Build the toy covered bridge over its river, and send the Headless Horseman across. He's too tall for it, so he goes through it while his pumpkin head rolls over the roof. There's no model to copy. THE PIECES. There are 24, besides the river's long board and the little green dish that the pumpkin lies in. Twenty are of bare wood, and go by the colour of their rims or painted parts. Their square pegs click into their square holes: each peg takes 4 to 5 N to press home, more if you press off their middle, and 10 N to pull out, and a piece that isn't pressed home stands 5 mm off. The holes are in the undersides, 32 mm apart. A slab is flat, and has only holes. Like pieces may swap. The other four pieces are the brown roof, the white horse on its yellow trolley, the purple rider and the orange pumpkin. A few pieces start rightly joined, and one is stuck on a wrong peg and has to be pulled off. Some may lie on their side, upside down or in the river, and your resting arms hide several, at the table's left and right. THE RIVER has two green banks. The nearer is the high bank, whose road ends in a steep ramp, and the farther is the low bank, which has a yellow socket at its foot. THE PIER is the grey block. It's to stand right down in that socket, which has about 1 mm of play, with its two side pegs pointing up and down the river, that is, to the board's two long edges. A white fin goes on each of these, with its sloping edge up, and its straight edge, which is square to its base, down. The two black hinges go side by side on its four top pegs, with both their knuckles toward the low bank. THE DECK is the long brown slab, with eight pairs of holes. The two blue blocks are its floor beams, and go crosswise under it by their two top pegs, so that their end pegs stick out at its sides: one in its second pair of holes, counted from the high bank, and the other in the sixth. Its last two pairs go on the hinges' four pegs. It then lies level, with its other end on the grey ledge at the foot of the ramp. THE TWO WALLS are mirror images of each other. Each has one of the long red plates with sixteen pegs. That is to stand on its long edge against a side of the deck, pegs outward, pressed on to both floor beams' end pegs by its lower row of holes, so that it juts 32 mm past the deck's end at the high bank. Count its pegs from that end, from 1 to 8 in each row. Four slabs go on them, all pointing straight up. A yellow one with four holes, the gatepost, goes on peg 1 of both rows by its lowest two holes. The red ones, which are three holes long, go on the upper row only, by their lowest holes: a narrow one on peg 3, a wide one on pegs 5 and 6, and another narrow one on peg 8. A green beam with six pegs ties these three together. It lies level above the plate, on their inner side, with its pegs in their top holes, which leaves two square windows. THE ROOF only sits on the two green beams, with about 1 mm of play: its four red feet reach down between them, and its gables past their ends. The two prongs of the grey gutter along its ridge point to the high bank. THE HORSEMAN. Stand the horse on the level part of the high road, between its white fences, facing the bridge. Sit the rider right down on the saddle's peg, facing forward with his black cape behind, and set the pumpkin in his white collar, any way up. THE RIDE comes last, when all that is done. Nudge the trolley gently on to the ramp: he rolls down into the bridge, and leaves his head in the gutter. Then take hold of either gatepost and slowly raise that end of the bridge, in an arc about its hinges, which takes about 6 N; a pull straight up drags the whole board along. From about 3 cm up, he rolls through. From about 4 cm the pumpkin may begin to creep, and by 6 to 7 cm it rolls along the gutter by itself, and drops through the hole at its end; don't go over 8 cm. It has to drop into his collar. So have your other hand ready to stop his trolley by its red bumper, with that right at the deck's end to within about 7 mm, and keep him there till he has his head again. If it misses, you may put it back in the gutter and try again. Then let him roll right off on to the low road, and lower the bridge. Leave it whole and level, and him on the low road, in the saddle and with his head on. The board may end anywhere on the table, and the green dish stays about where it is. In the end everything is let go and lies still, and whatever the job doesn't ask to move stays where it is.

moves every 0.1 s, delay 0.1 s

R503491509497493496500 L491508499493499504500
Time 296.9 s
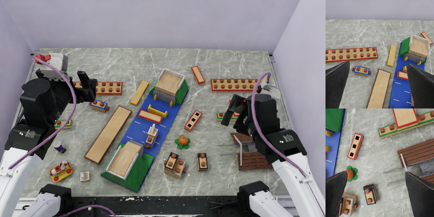C559 R571695354503563578595524478088 L446667370521518596597484481087

R506483518495486492500 L483515498485497508500
R510472527494483490500 L476514500482496510500
R512464532496482490500 L474504500483496510500
R510465527497483491500 L477501500485497509500
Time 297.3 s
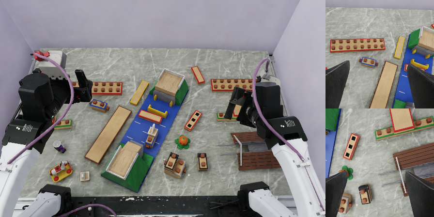C559 R574691362502569572598515483088 L440671371515534593599487489087

R510466525498484491500 L476501498485498509500
R511465524499485492500 L476499499485498508500
R511469522499487493500 L478499499486498507500
R512469524499488494500 L475500500484498507500
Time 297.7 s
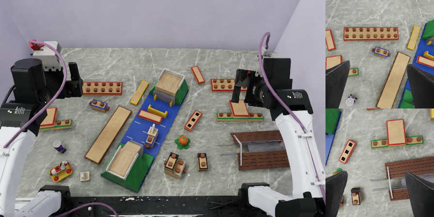C559 R578682371499571570600508494088 L432672372507548587600492496087

R511470523499488494500 L474500499483498507500
R508475518500490495500 L478498499486499506500
R507477516501492496500 L480499499486499505500
R506481512501494497500 L482499497487500504500
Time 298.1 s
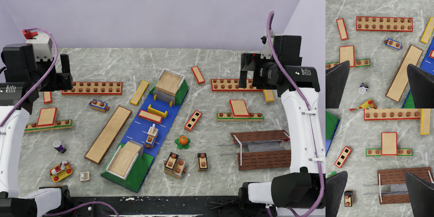C559 R581675379497573569600503502088 L424672373501561579600497501087

R507478514502496498500 L482497499488499503500
R506482511503497499500 L485497499491499502500
R503488505502497499500 L490496499493500502500
R501492501502498500500 L492494501496501502500
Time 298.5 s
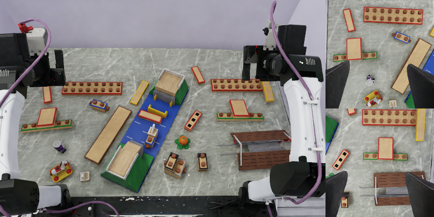C559 R583672383497572569600501504088 L419672374498569572600499504087

R500492500 L492491503498500502500
R500491501502498500500 L492491504
R500491501503498500500 L492491504499500501500
R500491501503498500500 L492491505
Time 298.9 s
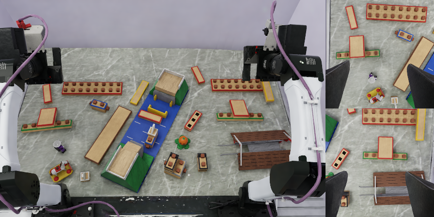C559 R583672382496573569600501504088 L417671375497571570600499505087

R500492502 L492491506499500501500
R500493501 L495492504
R500495501 L498493502
R500498500 L499493500
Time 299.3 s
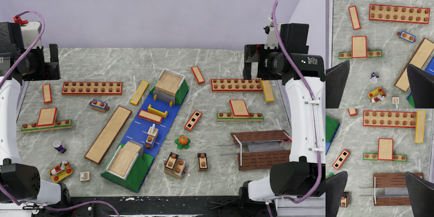C559 R583670383495571570600501506088 L415671377496572569600500506087

L499493499
L499493500
L499493500
L500493501
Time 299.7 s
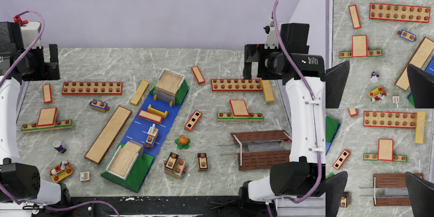C559 R583670383495571570600501506088 L415670377496572569600500506087

L500496501
hold
hold
hold
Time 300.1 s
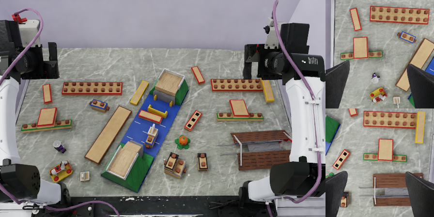C559 R583670383495571570600501506088 L415669377496572570600500505087

hold
hold
hold
L513508496497501498470
L525516492493503496470
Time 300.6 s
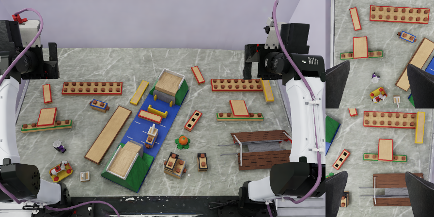C559 R583670382495571570600501506088 L415669377496572569600500505078

L532521489490503495479
L539527487488504494500
L541532486486504494500
L542534486485504494500
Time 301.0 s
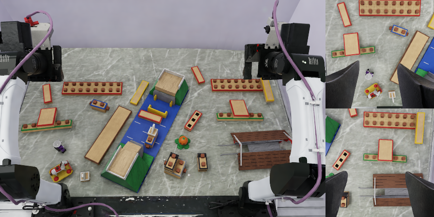C559 R583669383495571571600501506088 L425673375504577564600497498057

L532528488487502496500
L531528488487501497500
L533528487487501498500
L539532486486503498500
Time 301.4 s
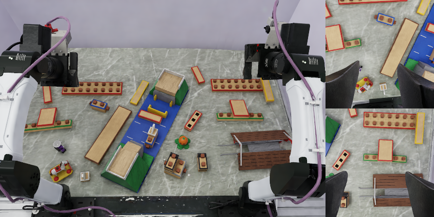C559 R583669383495571570600501506088 L435679373511582556599492492057

L530528488487502499500
L529528487487501500500
L530528487487501501500
L538530485486503501500
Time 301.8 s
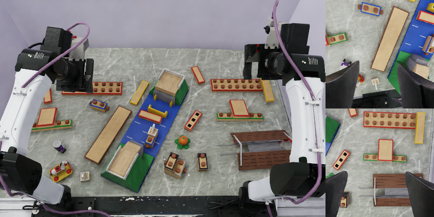C559 R583670383495571570600501506088 L446685371515587546599490487057

L530526486488502501500
L528527486488501502500
L528526485488501503500
L535529483486502504500
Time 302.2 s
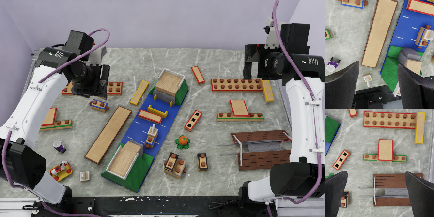C559 R583670383495571570600501506088 L455690369517591538598488483057

L528526485488501504500
L527523485488501505500
L528519486490501505500
L534520485489503506500
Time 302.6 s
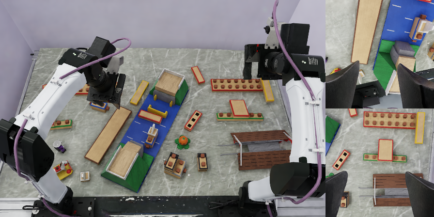C559 R583670383495571570600501506088 L466699366516596525597489479057

L528517487491502505500
L526518486491502506500
L526518485490501507500
L533520484490503508500
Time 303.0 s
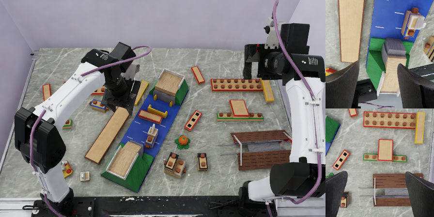C559 R583670383495571570600501506088 L476705364514598515596490474057

L526517485491502508500
L524518484491502509500
L523515486492502509500
L526515488493502509500
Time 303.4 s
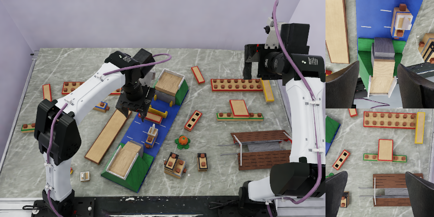C559 R583670383495571570600501506088 L487710362510599507595492469057

L525517486493503509500
L517516487494502508500
L510513491496500507500
L506510494498499505500
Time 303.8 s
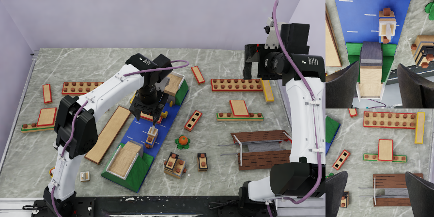C559 R583670383495571570600501506088 L496716361506600501593494465057

L505508495499499505500
L504508495499500505500
L506507496499500504500
L505508495499500504500
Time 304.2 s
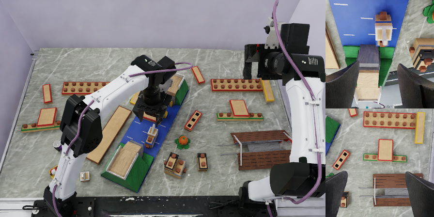C559 R583670383495571570600501506088 L498718362505600500593495465057

L504508495499500504500
L504507495499500504500
L503505495500500504500
L502503495500499503500
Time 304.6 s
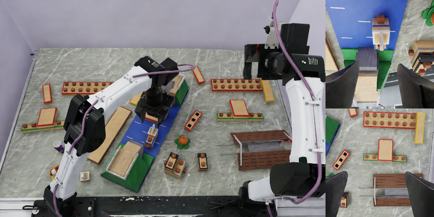C559 R583670383495571570600501506088 L499720362505600499593495464057

L500501494500499503500
L500501495500499503500
L500501495500499503500
L500501495500499503500
L499501495500499503500
L499501496500499503500
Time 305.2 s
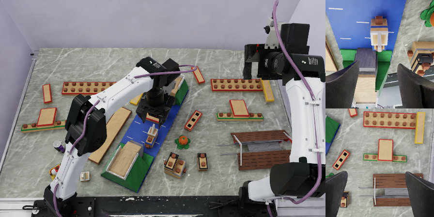C559 R583670383495571570600501506088 L500720361504600500593496464057

L497501497
L497501498
L497500499
hold
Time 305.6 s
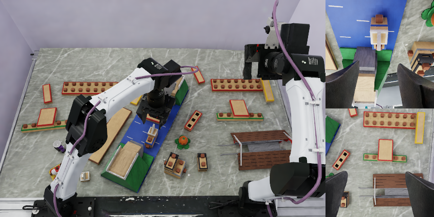C559 R583670383495571570600501506088 L499720361502600500594498465057

hold
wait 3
L502504501
L503508502
L503515502
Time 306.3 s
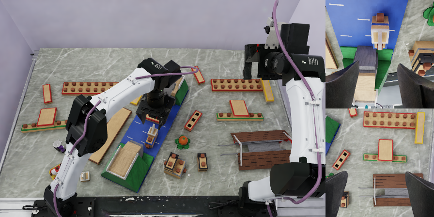C559 R583670383495571570600501506088 L499721361501600499594499465057

L503521502
L503526501
L502529501
L503527502
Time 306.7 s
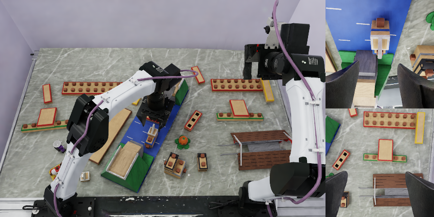C559 R583670383495571570600501506088 L499726360500600498594499465057

L504524503
L504521502
L503515502
L502514501
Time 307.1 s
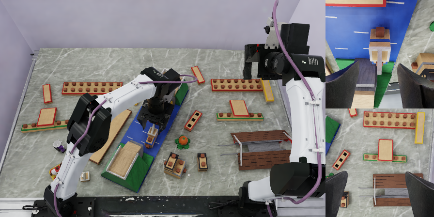C559 R583670383495571570600501506088 L499732361501600499594499465057

L502513501
L501515500
L501515499
L500516499
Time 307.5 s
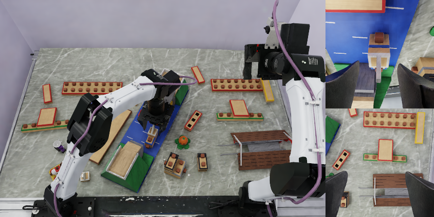C559 R583670383495571570600501506088 L500734361501600500594499465057

L501513499
L501510499
L501507499
L500506499
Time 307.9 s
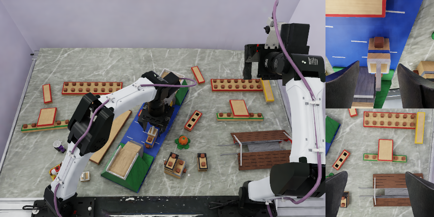C559 R583670383495571570600501506088 L500736361502600500594498465057

L500506498
L500505498
L500502499
hold
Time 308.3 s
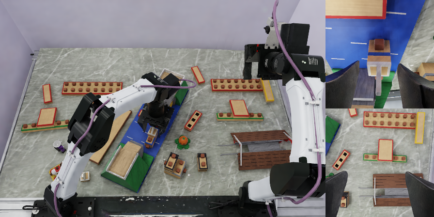C559 R583670383495571570600501506088 L500737361501600500594499465057

hold
hold
hold
L500499499500500500460
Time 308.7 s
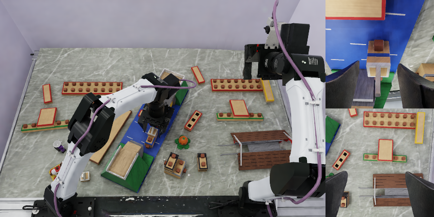C559 R583670383495571570600501506088 L500738361502600500594498465057

L500499499500500500460
L500499499500500500460
L500499500500500500469
L500499500500500500469
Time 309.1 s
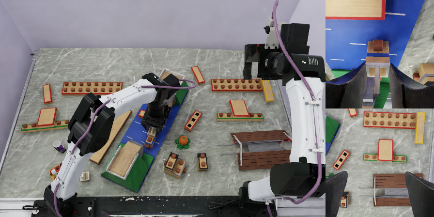C559 R583670383495571570600501506088 L500738361502600500594498465031

L500499500500500500469
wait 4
R490498503504500507472 L498486496498500500490
R481496506509499514472 L495474493496499500490
R475497504512498519480 L497459494496497496490
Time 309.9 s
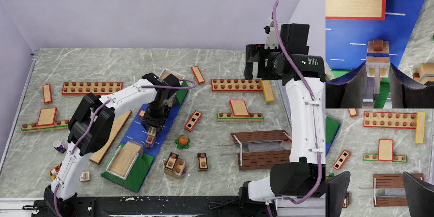C559 R582671383494571571600504505061 L499737360500600499594499465031

R471493503514497522500 L501447497498495491490
R473489503514497521500 L503444499499494488490
R474488504513496521500 L504437501500492484490
R475491504512495521500 L503432504501490481490
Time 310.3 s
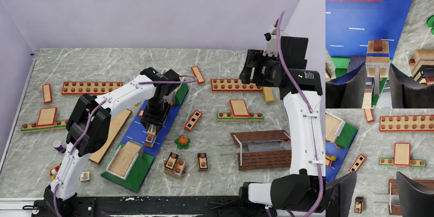C559 R576672381481562577598521507060 L500727359505600496594493467031

R475494503511495521500 L502431505501489480490
R480492503509495516500 L501446503501492484490
R478490502509494516500 L503447503502492482490
R476489502509493518500 L504446503502492480490
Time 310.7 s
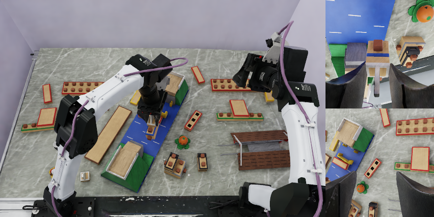C559 R571674381471553579593535510060 L500714360519598498595481475031

R476494499508493518500 L503447504502492479490
R473495497508492520500 L502440507503491475490
R470493497509490523500 L504437508504490472490
R476491498508492518500 L506450506503493476490
